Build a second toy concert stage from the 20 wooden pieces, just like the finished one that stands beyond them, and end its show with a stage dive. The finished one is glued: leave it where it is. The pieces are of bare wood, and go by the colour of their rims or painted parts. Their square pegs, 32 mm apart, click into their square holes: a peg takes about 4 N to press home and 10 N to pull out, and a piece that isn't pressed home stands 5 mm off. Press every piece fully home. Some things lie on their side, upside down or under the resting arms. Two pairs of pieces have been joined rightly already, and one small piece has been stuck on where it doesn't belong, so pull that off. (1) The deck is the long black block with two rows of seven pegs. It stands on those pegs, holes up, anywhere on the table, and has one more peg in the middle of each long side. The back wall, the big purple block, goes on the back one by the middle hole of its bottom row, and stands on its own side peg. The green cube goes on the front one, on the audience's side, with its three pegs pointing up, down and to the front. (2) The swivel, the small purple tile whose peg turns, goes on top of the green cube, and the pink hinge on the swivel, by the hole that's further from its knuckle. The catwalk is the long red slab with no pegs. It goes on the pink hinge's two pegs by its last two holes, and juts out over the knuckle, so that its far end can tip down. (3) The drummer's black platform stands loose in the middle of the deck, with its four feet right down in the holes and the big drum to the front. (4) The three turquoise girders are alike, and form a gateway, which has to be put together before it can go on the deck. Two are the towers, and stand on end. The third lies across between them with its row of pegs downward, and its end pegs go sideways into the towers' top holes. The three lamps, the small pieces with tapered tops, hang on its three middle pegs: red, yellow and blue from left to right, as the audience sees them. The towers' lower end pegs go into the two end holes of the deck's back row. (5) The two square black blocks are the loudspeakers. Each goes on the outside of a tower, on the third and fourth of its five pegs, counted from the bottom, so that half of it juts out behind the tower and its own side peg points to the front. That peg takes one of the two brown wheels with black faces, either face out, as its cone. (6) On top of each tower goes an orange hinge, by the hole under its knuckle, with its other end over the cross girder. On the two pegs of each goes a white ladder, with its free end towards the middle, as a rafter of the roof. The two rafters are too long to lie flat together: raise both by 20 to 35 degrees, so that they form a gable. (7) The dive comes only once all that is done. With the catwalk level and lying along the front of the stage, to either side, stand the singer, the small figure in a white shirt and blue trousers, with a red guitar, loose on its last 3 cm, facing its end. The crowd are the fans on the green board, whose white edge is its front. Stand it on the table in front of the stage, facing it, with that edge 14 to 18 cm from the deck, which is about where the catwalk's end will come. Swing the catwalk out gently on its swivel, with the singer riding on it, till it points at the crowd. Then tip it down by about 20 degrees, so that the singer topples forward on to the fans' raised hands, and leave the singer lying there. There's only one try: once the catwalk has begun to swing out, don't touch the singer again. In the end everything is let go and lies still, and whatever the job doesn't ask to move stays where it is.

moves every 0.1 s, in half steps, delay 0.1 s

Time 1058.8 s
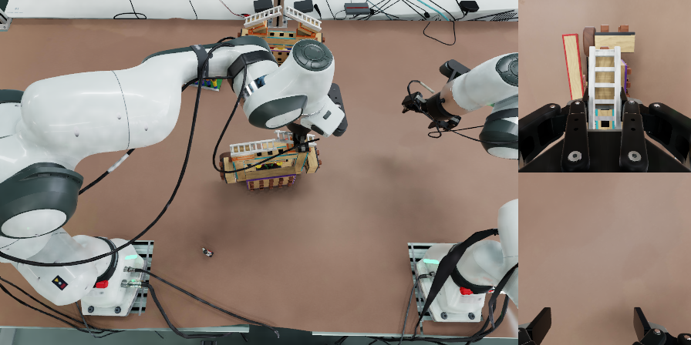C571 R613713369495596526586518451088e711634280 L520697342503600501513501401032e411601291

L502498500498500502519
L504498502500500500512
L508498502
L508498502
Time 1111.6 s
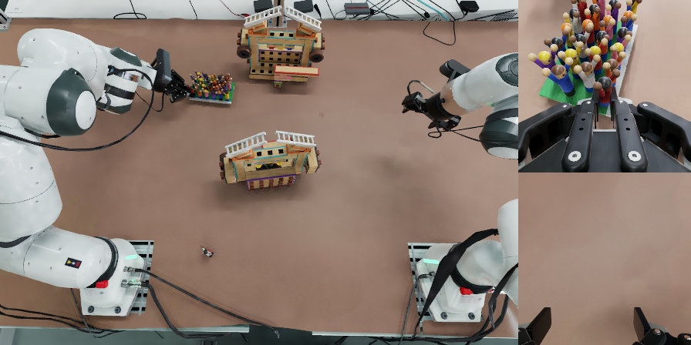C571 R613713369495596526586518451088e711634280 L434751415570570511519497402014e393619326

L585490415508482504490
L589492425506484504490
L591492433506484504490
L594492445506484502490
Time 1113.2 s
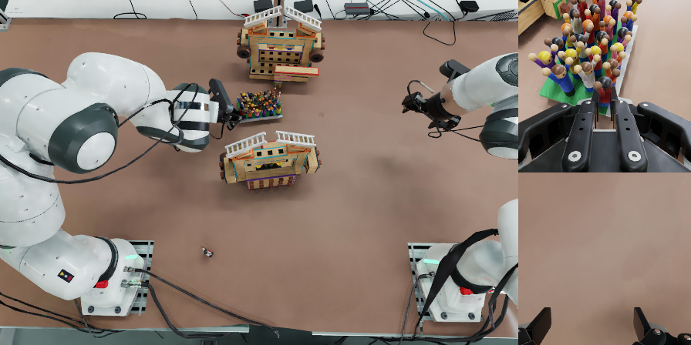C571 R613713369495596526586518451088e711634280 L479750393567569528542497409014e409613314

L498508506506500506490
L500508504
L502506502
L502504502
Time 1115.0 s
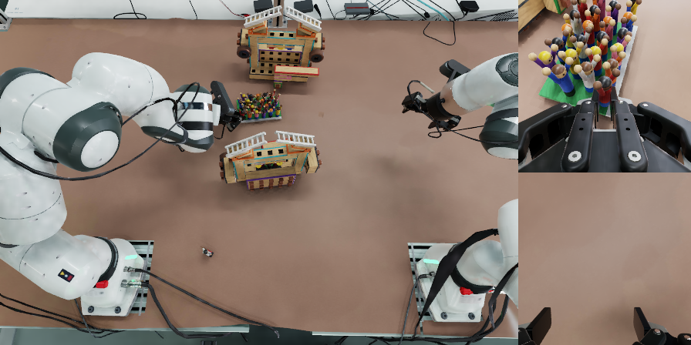C571 R613713369495596526586518451088e711634280 L479753393565570530542501409014e410615315

L502512502
L502510504
L502508502e516506496
L502508502e516504496
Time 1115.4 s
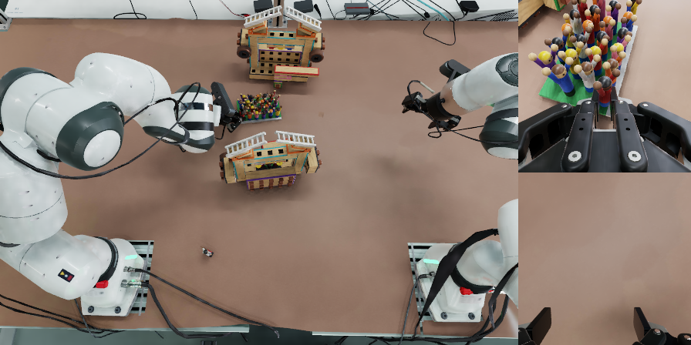C571 R613713369495596526586518451088e711634280 L479754393564570531542501409014e411616316

L502508502
L502506500
L502506498
L502506498
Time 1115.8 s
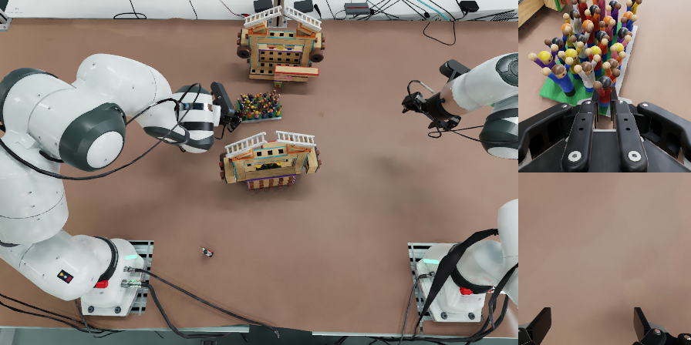C571 R613713369495596526586518451088e711634280 L479755394565570531542501409014e411616315

L502506498
L502504498
L500504496
L500504496
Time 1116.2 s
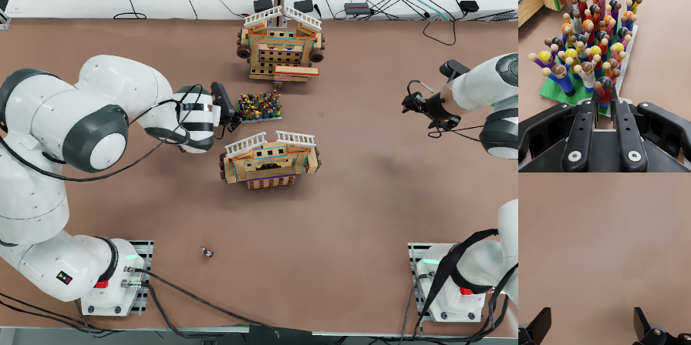C571 R613713369495596526586518451088e711634280 L479755394565569531542501409014e412616315

L500504498
hold
hold
L500500498498500500517
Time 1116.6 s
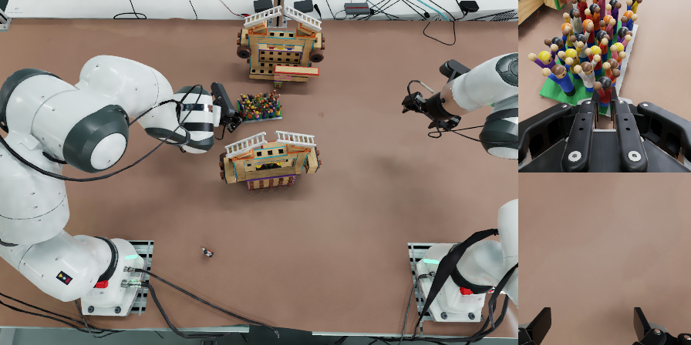C571 R613713369495596526586518451088e711634280 L479755394565570531542501409014e412616315

L500498500500500500517
L500496500500500500517
L498496500500500500508
L498496502
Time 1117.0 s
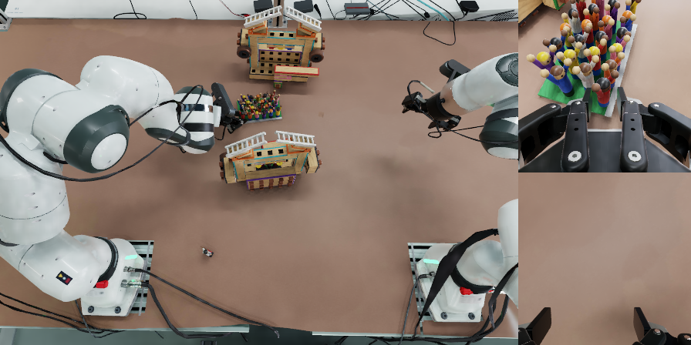C571 R613713369495596526586518451088e711634280 L479756393565570530542500409031e413617315

L496496502
L496496502
L496496502
L496496502
L496496502
L498496502
L498496500
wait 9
L498500496
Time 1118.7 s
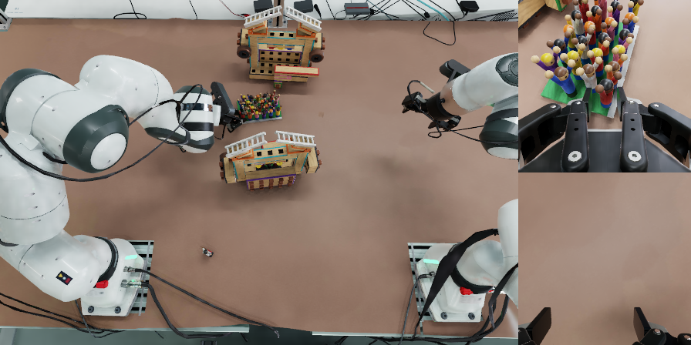C571 R613713369495596526586518451088e711634280 L479755394565569531542501409031e412616315

L498502496
L492494492
L486488490
L476478484
L470468480
L466462476
L466460474
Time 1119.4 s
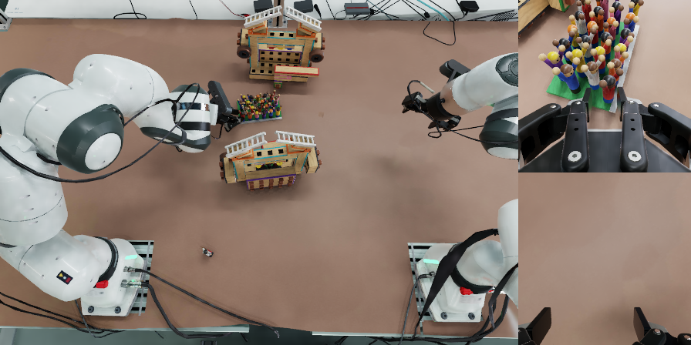C571 R613713369495596526586518451088e711634280 L476753394565570531542501409031e411614314

L470464474
L474470476
L480478478
L486484482
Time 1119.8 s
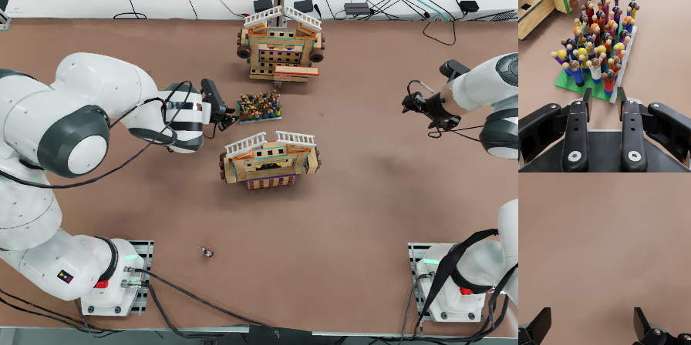C571 R613713369495596526586518451088e711634280 L471747392564570531543501410031e407610310

L492490484
L496494488
L500496490
L500498492
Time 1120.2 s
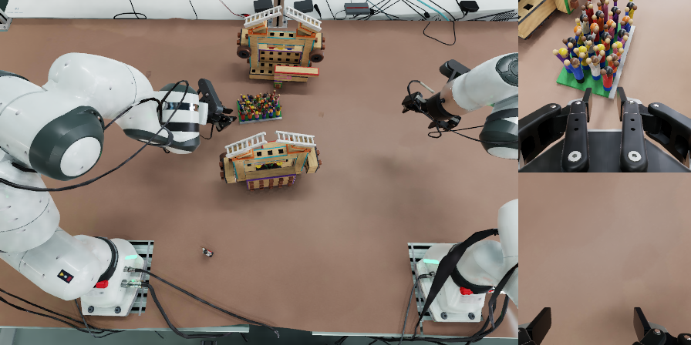C571 R613713369495596526586518451088e711634280 L470746391564570531543501409031e406608309

L500498492
L500498492
L502498492
L502496494
L502496498
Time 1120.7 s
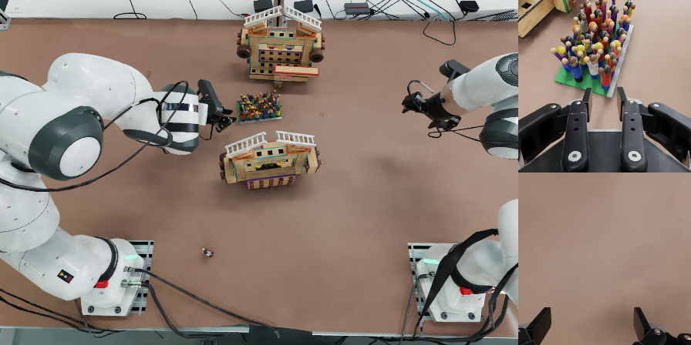C571 R613713369495596526586518451088e711634280 L470746390565570531542501409031e406608309

hold
hold
hold
hold
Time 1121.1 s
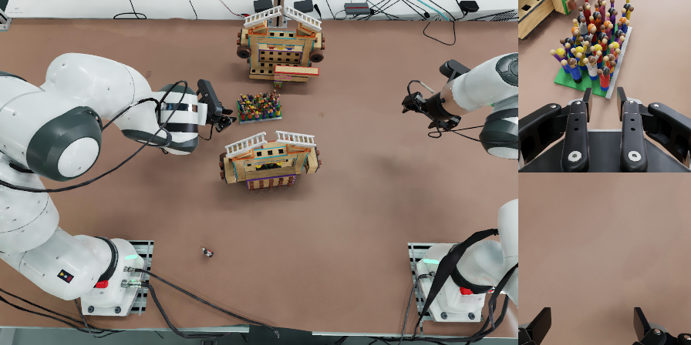C571 R613713369495596526586518451088e711634280 L470746390565570530542500409031e406608308

hold
R492470496500500500460 L486480494
R484440492500498498460 L474458488
R448420470498488496460 L462412486500502502500
R420412451498480492469 L456374482502504504500
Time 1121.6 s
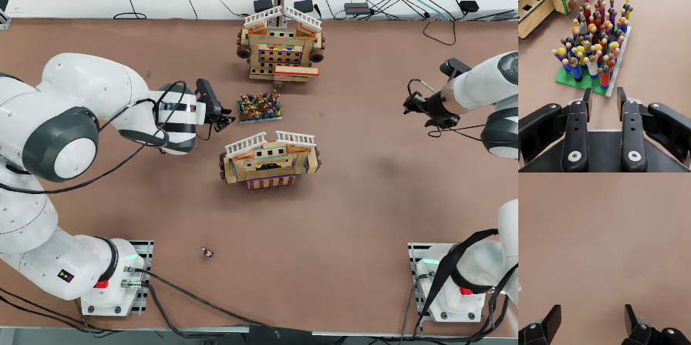C571 R610708368495596526586518452055e710633281 L468743389565570529541500409031e403605304

R387436433496472490486e450446554 L440350478508512518500
R367462423494466488492e431434571 L430346471512520530500
R404486447496476488500 L442384474512516528500
R406498447496476482500 L426416467512522532500
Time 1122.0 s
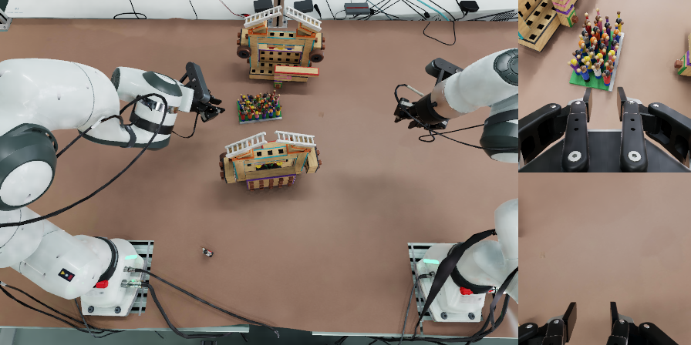C571 R594700357491597524592518464040e707630286 L461724387561575525533505406031e396597293

R444502472498486484500 L436458471510518526500
R422498461498482484500 L414468473510524534500
R444496478500488486500 L430476483508520528500
R416494463500482484500e406418535 L404476475508528534500
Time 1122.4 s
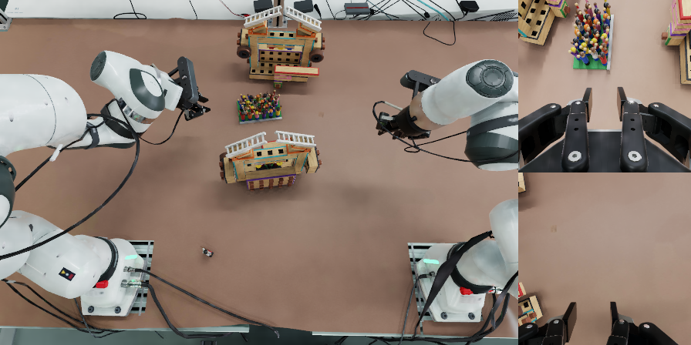C571 R581700348491597521596514477040e700625296 L449716382548585521517514403031e387592279

R392494451500474484500e380406541 L380478465508538538500
R367494437500466482500 L360478457506542540500
R353496433500460480500 L352476455504542538500
R347496433502458478500 L372474461504534530500
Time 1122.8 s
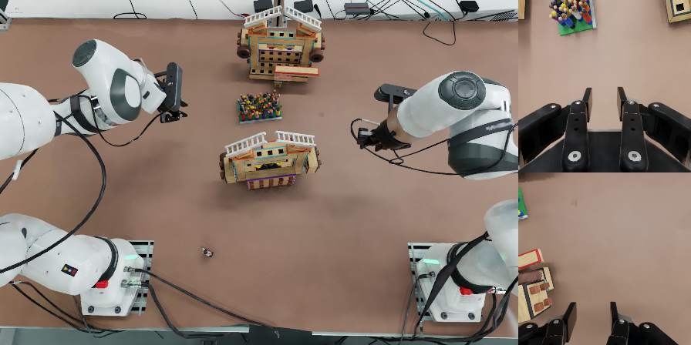C571 R565700336491598516599511492040e687619304 L429715375532594513492516402031e382590271

R343500437502456478500e302392514 L392476467504530522500
R342500441502454480500e298400496 L422480477504524514500
R344500445504454482500 L440482486504520510500
R344496449504454484500 L466484498504514504500
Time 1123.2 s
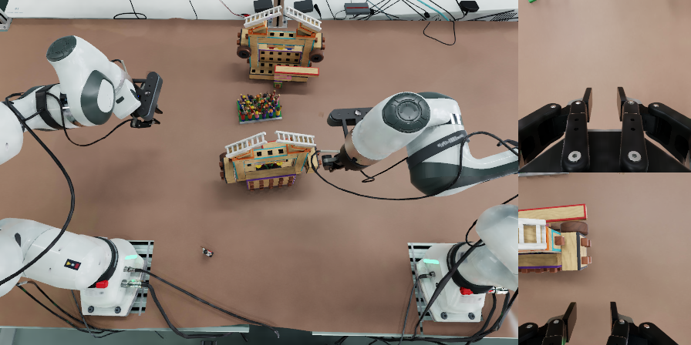C571 R545700322493599511599506513040e667611310 L415714369522597509481514403031e378590263

R342494447504454486500 L486486506504510500500
R340492447504454488500e309444432 L500486512504508498500
R338490445506454490500e313456424 L504488516504508498500
R338486447508454492500 L504486516506508498500
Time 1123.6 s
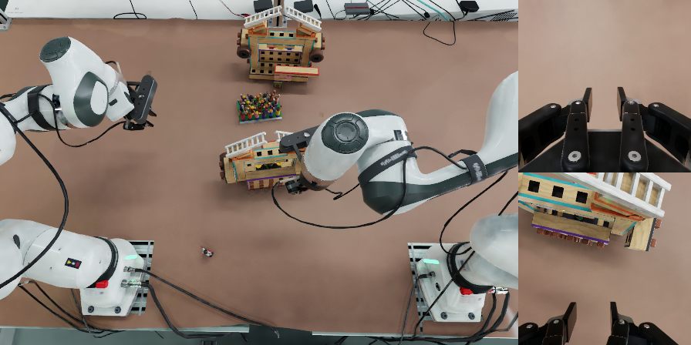C571 R520702307496600504591502541040e638605309 L411714367521598508478513403031e377590260

R336480447508456492500 L504486518506508498500
R336474443506456494500 L504486518506506498500
R342474439502456494500 L504488516
R347478433498456494500 L506490514
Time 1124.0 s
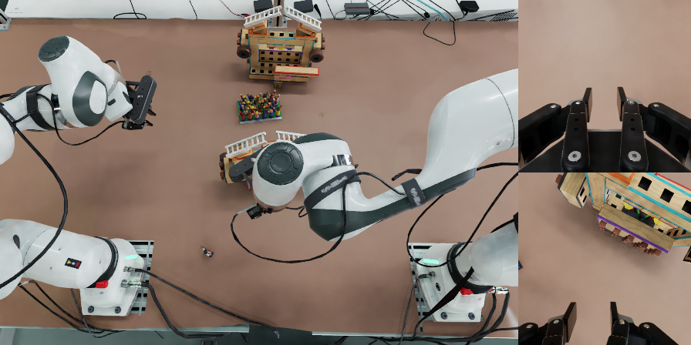C571 R499702297497600507581499559040e616606305 L411713368521597509475514404031e377590260

R347488429494456494500 L508496510
R343514431492458494500 L508498506
R341534433490458494500 L506502504
R354578441490460494500 L504504502
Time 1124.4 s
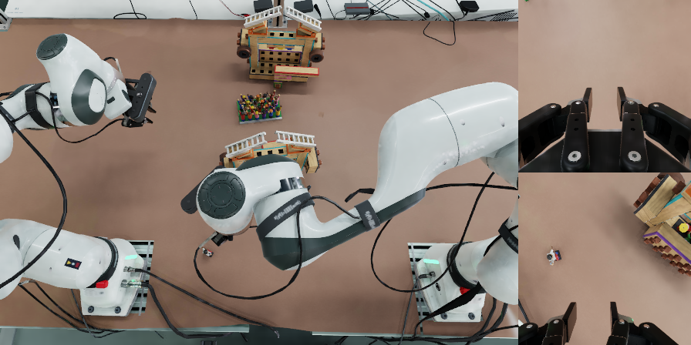C571 R478698283497600506566498575040e596615301 L411711369521597510474516405031e377590260

R370612451490460494500 L502504502
R398642467492468496500 L500504502
R420656481494474496500 L500504500
R438644492498484498500 L502504500
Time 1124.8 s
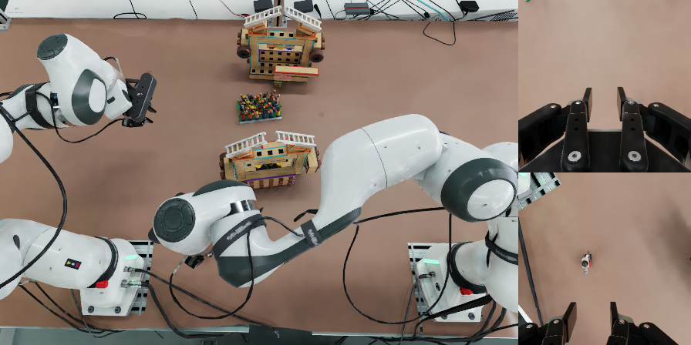C571 R461714273499600500550500586040e578632297 L411711369521597511474516405031e377590260

R446626498500490502500 L502504500
R456598502502494502500 L502504500
R462580504504496504500 L502504500
R470544508504496504500 L502504500
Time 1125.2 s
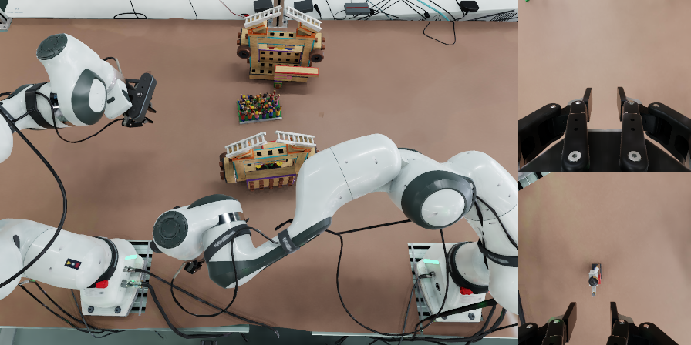C571 R456737270501600497546502589040e570646296 L411712369521597510474516405031e377590260

R476520512506496504500
R480500514506496504500
R480494516506496504500
R482494514506496504500
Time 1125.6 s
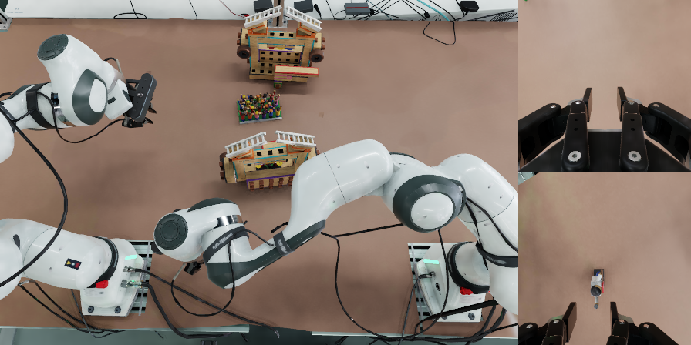C571 R455740270501600497546502589040e569649295 L411712369521597510475516405031e377590261

R484496512506496504500
R488498510506498502500
R492500506
R496502504
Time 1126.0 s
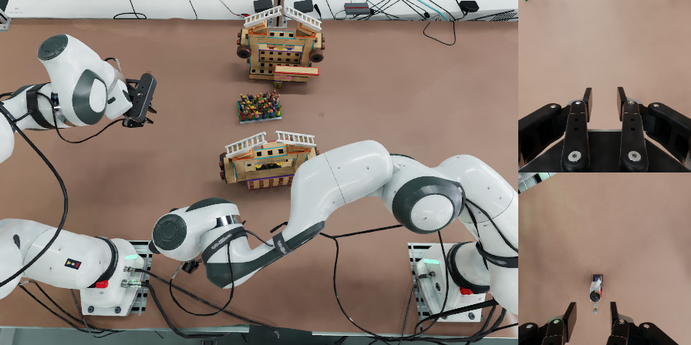C571 R453739271499600499545501589040e568649294 L411712369522597510475516404031e377590261

hold
hold
hold
hold
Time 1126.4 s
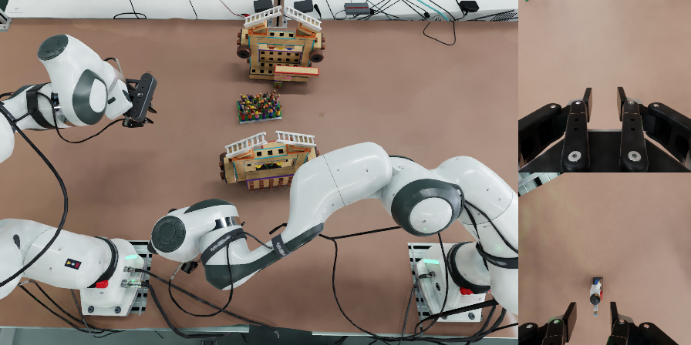C571 R453740272500600500545500589040e568650293 L412712370522597510475516405031e377590261

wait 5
R502518498
R502536498
R502562498
R502580498
R498580496
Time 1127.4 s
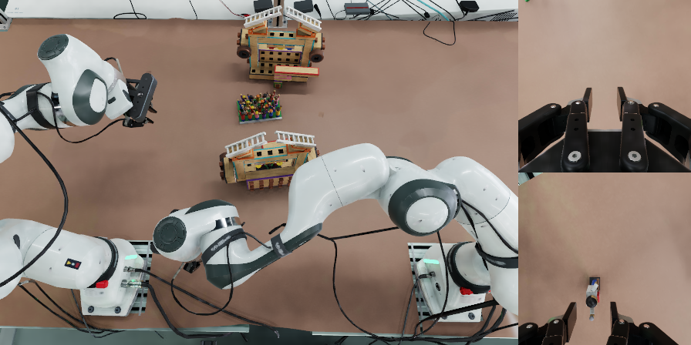C571 R454744272501600500545500589040e568652294 L412712370522597510475516405031e377590261

R496574494500504504500
R496554494
R494538494500504504500
R494518496500504504500
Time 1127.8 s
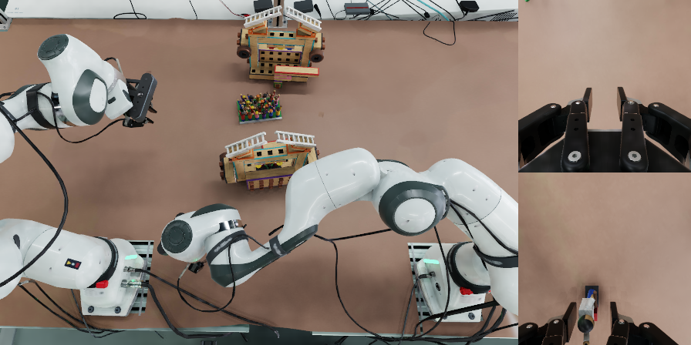C571 R454756272501600499544500590040e567657294 L412712370522597510475516405031e377590261

R494506498502506504500
R492500498502506504500
R492498498502506504500
R492498498502504504500
R492498498502504504500
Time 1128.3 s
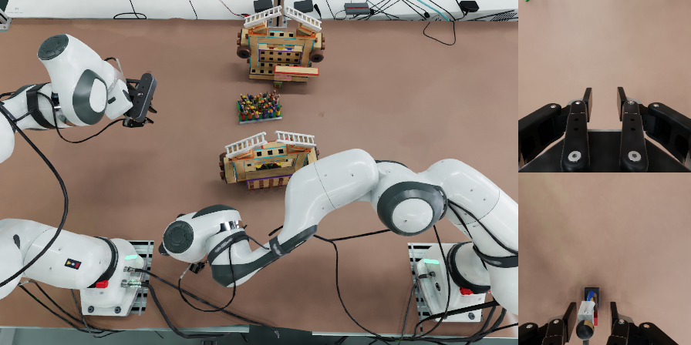C571 R454757272501600499545501589040e566658294 L412712370522597510475516405031e377590261

R496500500
hold
hold
R502498502
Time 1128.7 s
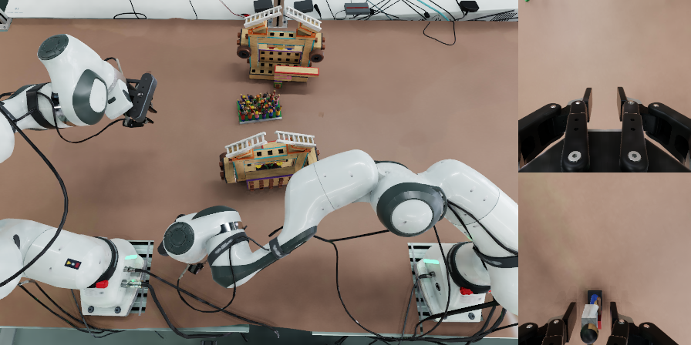C571 R453757271499600499546501589040e566658294 L412712370522597510475516405031e377590261

R504496502
R504496502
R504496502
R504496502500500500460
R504496502500500500460
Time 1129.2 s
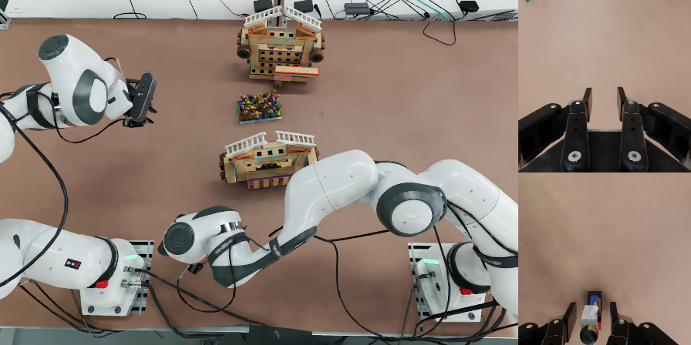C571 R453757271499600499546501589040e566658294 L412712370522597510475516405031e377590261

R504496502500500500461
R504496500500500500477
R504498500500500500483
R504500498500500500483
